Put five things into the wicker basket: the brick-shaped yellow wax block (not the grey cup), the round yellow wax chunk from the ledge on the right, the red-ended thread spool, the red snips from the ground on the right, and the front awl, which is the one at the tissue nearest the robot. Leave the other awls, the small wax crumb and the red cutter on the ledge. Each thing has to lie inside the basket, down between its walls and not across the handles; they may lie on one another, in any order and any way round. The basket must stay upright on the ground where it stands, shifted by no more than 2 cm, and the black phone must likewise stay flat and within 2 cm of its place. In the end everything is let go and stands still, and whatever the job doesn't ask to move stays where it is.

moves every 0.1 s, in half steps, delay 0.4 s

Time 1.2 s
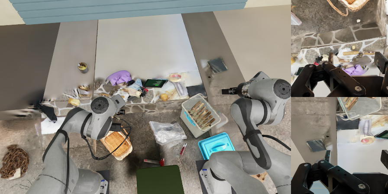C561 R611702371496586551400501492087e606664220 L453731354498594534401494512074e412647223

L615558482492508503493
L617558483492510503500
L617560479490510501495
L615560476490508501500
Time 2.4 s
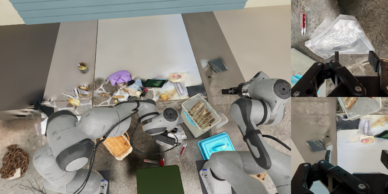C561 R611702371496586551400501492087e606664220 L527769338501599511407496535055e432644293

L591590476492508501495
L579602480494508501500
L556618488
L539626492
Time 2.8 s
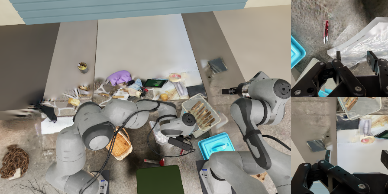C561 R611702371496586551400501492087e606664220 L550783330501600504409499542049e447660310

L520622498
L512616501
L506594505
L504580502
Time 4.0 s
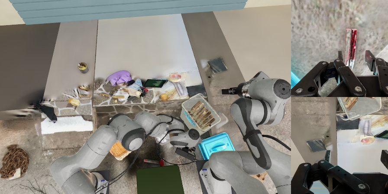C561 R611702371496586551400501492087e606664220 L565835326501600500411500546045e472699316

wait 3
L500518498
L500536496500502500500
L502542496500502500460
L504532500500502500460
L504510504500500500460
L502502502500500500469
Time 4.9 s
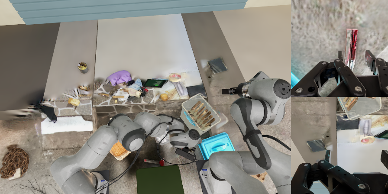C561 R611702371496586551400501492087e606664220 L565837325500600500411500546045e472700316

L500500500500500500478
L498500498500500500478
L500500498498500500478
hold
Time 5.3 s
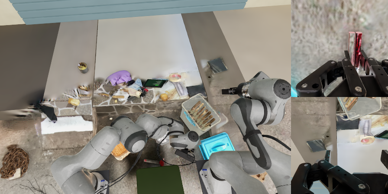C561 R611702371496586551400501492087e606664220 L566843325500600501412500547022e474705315

hold
hold
hold
L500478500
L500458500
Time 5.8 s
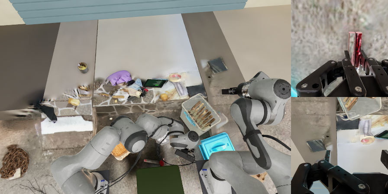C561 R611702371496586551400501492087e606664220 L566843325500600500412500547022e474705315

L494422501
L490402499
L478408500
L470424501500502500490
L458446501498518500490
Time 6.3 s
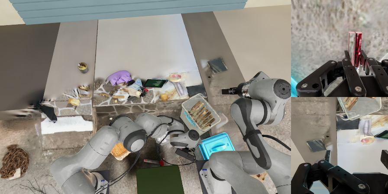C561 R611702371496586551400501492087e606664220 L566837325501600500412501547022e472701315

L453450503498534500490
L429450508496546500490
L406448510496554498490
L388446512496558496490
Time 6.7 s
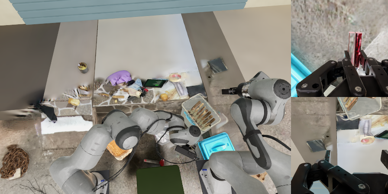C561 R611702371496586551400501492087e606664220 L562820326501600500413500550022e466686316

L386446512496558496490
L386448510496560498490
L388448510496560496490
L386448510496558496490
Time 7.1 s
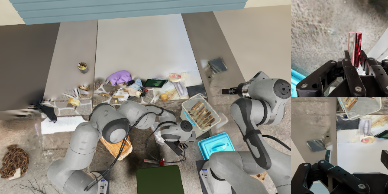C561 R611702371496586551400501492087e606664220 L547809328501600497437503578022e453673318

L386446510496558496490
L388446510496560496490
L386446510497560494490
L390450508497556494490
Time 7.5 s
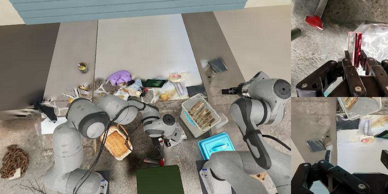C561 R611702371496586551400501492087e606664220 L523799331502600494478506597022e434659317

L431468503498532496490
L443472502498528498490
L458478499498528500490
L427472508498532498490
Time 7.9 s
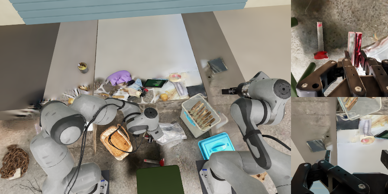C561 R611702371496586551400501492087e606664220 L500788334502600492523508597022e415648308

L447480502498528496490
L425470506498536496490
L402468509499554494490
L378464515499558492490
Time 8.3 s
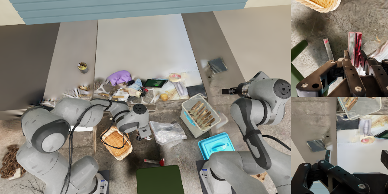C561 R611702371496586551400501492087e606664220 L488782335502599490545508589022e403645300

L376480511497558490490
L384488507499558494490
L398496509498554496490
L406502510499548494490
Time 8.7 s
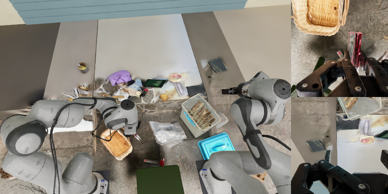C561 R611702371496586551400501492087e606664220 L471776338503599488573506568022e382648296

L427516504499540494490
L443522504499536494490
L464524502500528496490
L474522503500518498490
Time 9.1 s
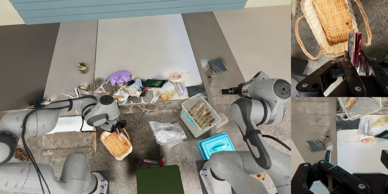C561 R611702371496586551400501492087e606664220 L448773340503599485595502533022e357659286

L472544501500508500490
L470564503
L480576502
L494572501e509508549
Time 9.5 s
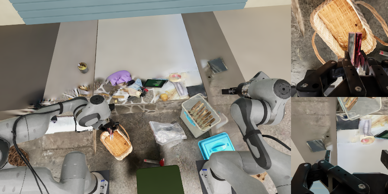C561 R611702371496586551400501492087e606664220 L437777341504599484600498509022e350665281

L502556502e507510547
L502540502
L500518502
L498506500
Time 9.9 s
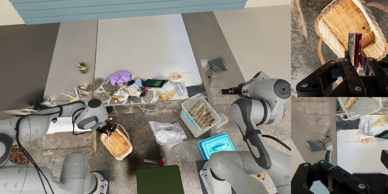C561 R611702371496586551400501492087e606664220 L432789341504599484600497507022e350666283

hold
hold
hold
hold
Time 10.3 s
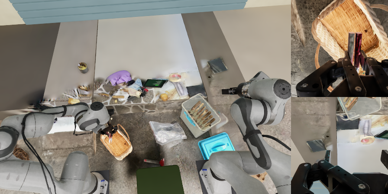C561 R611702371496586551400501492087e606664220 L432796341504599484600498507022e351668289

L498520500
L498540500
L504570502
L504586504
L506596505
L504596502
L502586504e509550561
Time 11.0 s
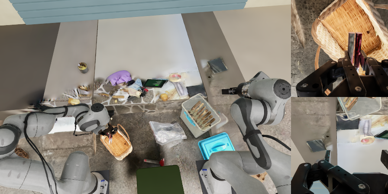C561 R611702371496586551400501492087e606664220 L432801341503599484600498507022e351669293

L502574502e512542554
L502556504
L504548502
L502538500
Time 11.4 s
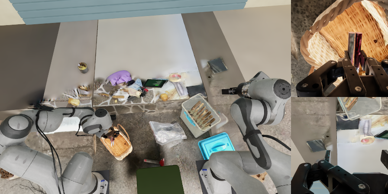C561 R611702371496586551400501492087e606664220 L432820341503599484600498507022e352679307

L500530500
L502516502500502500514
L502508502500500500512
L502502500500500500512
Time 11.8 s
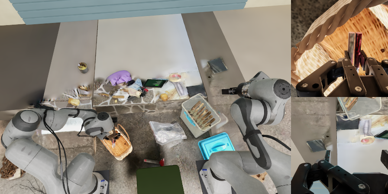C561 R611702371496586551400501492087e606664220 L432831341503599484600498507022e354686314

hold
hold
hold
hold
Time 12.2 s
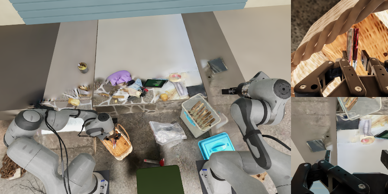C561 R611702371496586551400501492087e606664220 L432834342503599484600498507032e354689316

hold
L500480500
L500458500
L496412500
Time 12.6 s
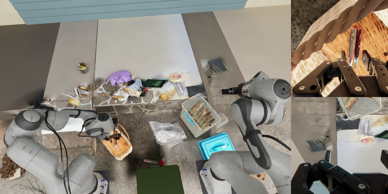C561 R611702371496586551400501492087e606664220 L432834342503599484600498507034e354688315

L494386497
L492368495e532376413
L495364493e535384399
L496368498
L496374498
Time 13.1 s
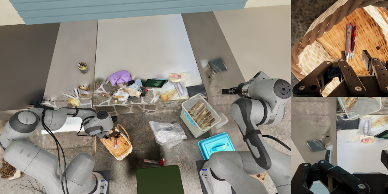C561 R611702371496586551400501492087e606664220 L433822342504599484600497507034e355679310

L499400510
L502420522
L508456523498480504500
L504476517497462508500
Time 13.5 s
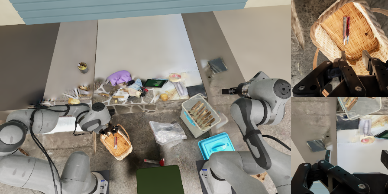C561 R611702371496586551400501492087e606664220 L433795343503599485600498507034e360660292

L503490512499450508500
L506486521499440510500
L503486525499438510500
L507488527499440510500
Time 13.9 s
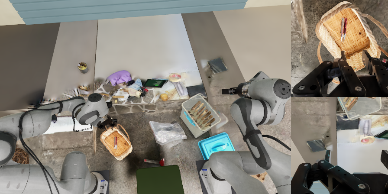C561 R611702371496586551400501492087e606664220 L433781348503599484598499518034e358658283

L509494529499438510500
L509496531499438510500
L508498535501438510500
L508498535501438508500
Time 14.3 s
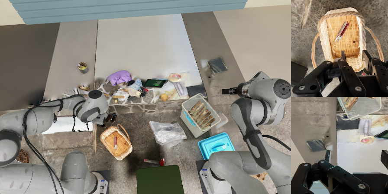C561 R611702371496586551400501492087e606664220 L433779352504599486581505558034e365653283

L508500537499438508500
L508500537499438508500e570476520
L508500539499438508500e572478518
L508502537499440508500
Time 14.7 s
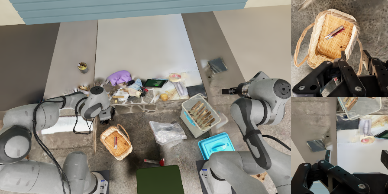C561 R611702371496586551400501492087e606664220 L435778360503599488545509589034e375647286

L508502537499438508500
L508502537499438506500
L510500537501438506500
L508500537499438506500
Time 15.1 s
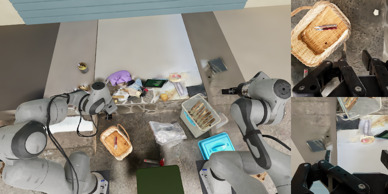C561 R611702371496586551400501492087e606664220 L436777368503599489498511599034e387643289

L506500537499438508500
L508500537499438506500
L510502537499438506500
L508502537499438506500
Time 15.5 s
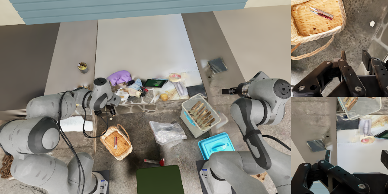C561 R611702371496586551400501492087e606664220 L437777376504600491452509587034e396642294

L508502539499438506500e511510525
L508500539501438506500
L508500537502438504504
L508500537502438504500
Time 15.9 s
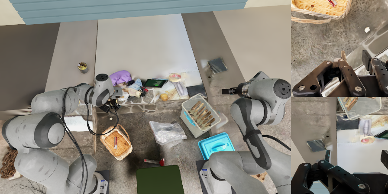C561 R611702371496586551400501492087e606664220 L439777384503600493417507555034e398644299

L506502539500438504500
L510500539500438504500
L510500539500438504500
L506500537502438504500
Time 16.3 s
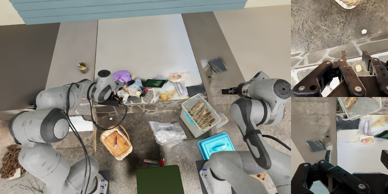C561 R611702371496586551400501492087e606664220 L440777392502600496401503511036e400646304

L508500537502438504500
L508500539502438504500
L508500539500438504500
L508502537500438502500
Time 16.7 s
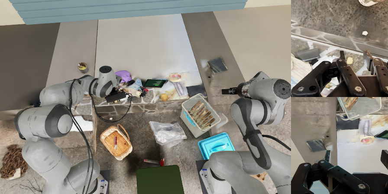C561 R611702371496586551400501492087e606664220 L442777400502600497407501463038e401649309

L508504535502438502500e526512519
L509506531502438502500e528512517
L509508527502440502500
L505510525500444500500
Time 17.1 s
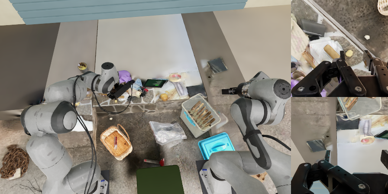C561 R611702371496586551400501492087e606664220 L443777408501600499434500424038e404652314

L502514520500456500500
L506514517500466500500
L508536519500482500500
L508556523
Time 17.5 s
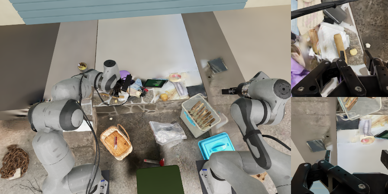C561 R611702371496586551400501492087e606664220 L444779415500600500475500403038e408655318

L504556517
L501536506
L500506500
hold
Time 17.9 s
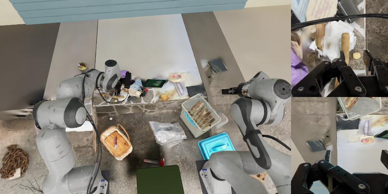C561 R611702371496586551400501492087e606664220 L445784418500600500495500400038e409659322

hold
hold
hold
L500520500
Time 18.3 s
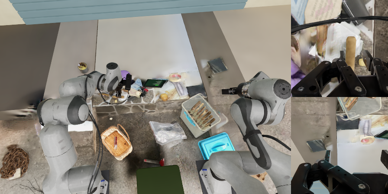C561 R611702371496586551400501492087e606664220 L445791420500600500495500400038e409664326

L500542502
L502550502500502500463
L502538504502502500463
L500510502502500500466
L500502500500498500476
L500500498500500500480
L500500498500500500481
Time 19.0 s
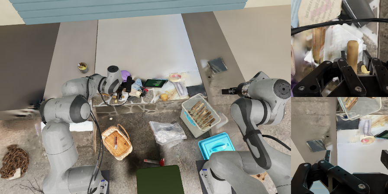C561 R611702371496586551400501492087e606664220 L446799420500600500494500400029e409667329

L500500498500500500480
hold
hold
hold
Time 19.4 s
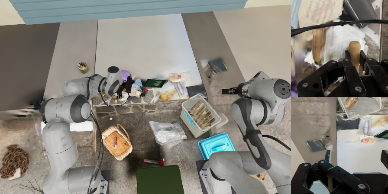C561 R611702371496586551400501492087e606664220 L446799420499600501495501400020e410667329

L500478500
L500456500
L499424494
L499412488
L496432479498508500490
L495458475498516500490
L495482473498534498490
L494484477498550498490
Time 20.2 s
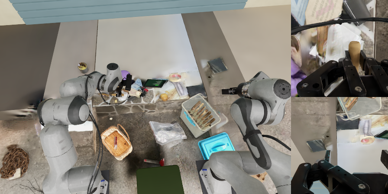C561 R611702371496586551400501492087e606664220 L445789420499600502495502400020e410662325

L493486473500558498490
L492488467500562500490
L490492461500562500490
L490494461500562498490
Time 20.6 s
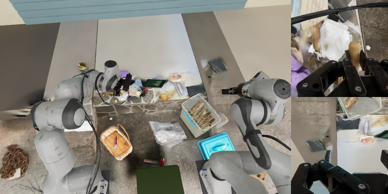C561 R611702371496586551400501492087e606664220 L444780415499600501476500403020e408656318

L490498459500562498490
L488500458500564498490e502478468
L490498459500564500490e508478467
L493496457500562498490
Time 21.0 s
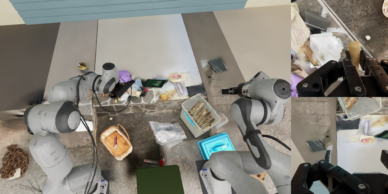C561 R611702371496586551400501492087e606664220 L443778408499600501434500425020e406652313

L489498457500562498490
L486500458500562498490
L490498459500562500490
L494496459500562500490
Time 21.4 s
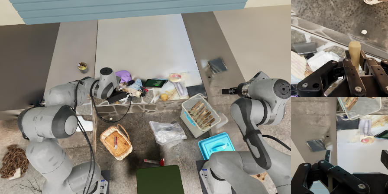C561 R611702371496586551400501492087e606664220 L440778399500600501407500464020e406647307

L491496457500564498490
L488498458500564498490
L488498458500562498490
L492498459500562498490
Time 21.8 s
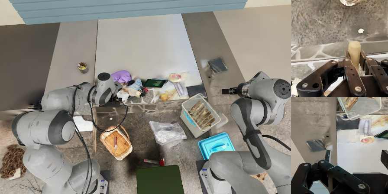C561 R611702371496586551400501492087e606664220 L438779390500600500401500511020e406644300

L491498457500562498490
L490498459500562500490
L490496459500564500490
L492496459500564498490
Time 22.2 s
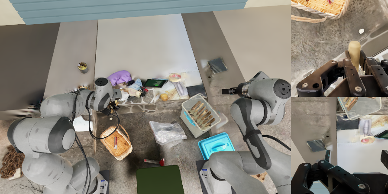C561 R611702371496586551400501492087e606664220 L436779381500600500418500557020e409641293

L490498459500562498490
L490500459500562498490
L492500459500562498490
L490500459500562498490
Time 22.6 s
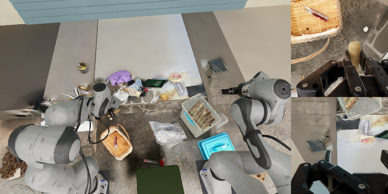C561 R611702371496586551400501492087e606664220 L434778372500600499454501589020e416638284

L492500461500564500490
L494502465500562498490
L493506469500562498490
L493512469500562498490
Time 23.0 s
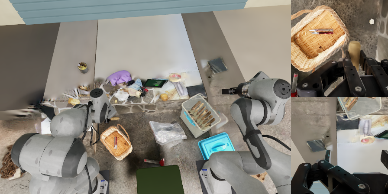C561 R611702371496586551400501492087e606664220 L431779363500600499500501600020e422637275

L497512475500556500490
L496512481500550498490
L496520481500534498490
L494528477500520498490
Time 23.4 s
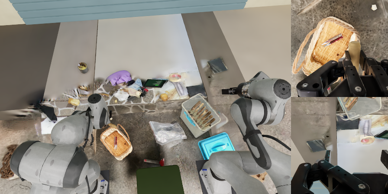C561 R611702371496586551400501492087e606664220 L430780356500600499546501589020e424637269

L498550480502510500490
L498566486
L501560494
L502540504
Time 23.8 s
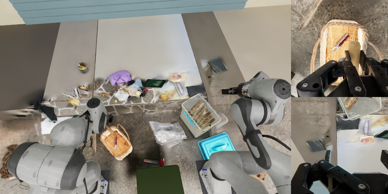C561 R611702371496586551400501492087e606664220 L428784351500600499571501570020e423637270

L501512506
L504504502
hold
hold
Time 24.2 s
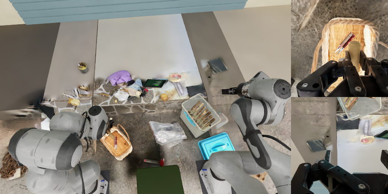C561 R611702371496586551400501492087e606664220 L428795348500600499573500568020e417638282

hold
L500514502
L500532502
L500554502
L499564506
L499570506
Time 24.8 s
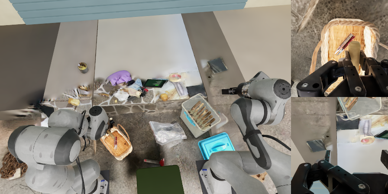C561 R611702371496586551400501492087e606664220 L428796348499600500573501568020e414639286

L502576504
L498574504
L497572506
L497562506
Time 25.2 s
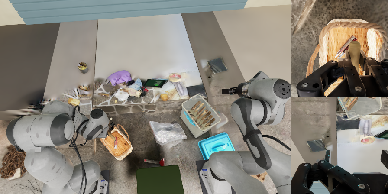C561 R611702371496586551400501492087e606664220 L428807348500600499573501568020e406644301

L500554504
L500542504
L500534504
L498526504
